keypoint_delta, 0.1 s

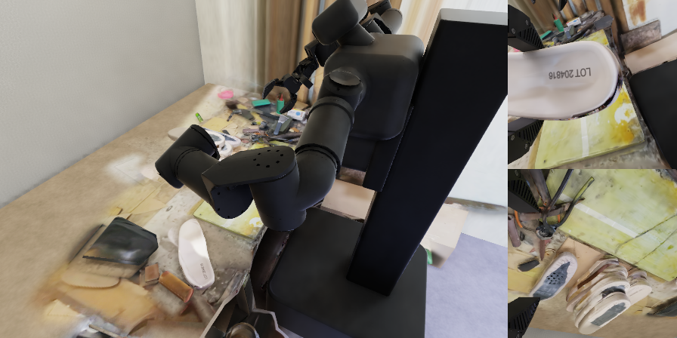R 70 616 1216, -64 74 -21, -75 -66 -5, 108. L -92 619 696, 21 66 73, -60 67 -44, 85. Camera 806, 0 63 78, 100 0 0

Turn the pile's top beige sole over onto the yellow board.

R494511463461484474493443465 L508506548553448543488485496
